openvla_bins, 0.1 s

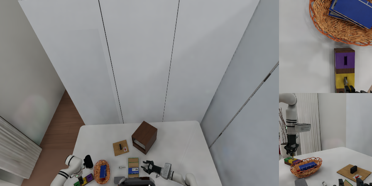R 33 534 1053, -89 -12 43, 39 -67 63, 29. L -433 649 1058, -11 75 65, 53 60 -60, 2. Camera 1271, -3 -69 -72

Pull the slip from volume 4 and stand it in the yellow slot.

128 128 128 128 128 128 125 128 128 128 128 128 128 65
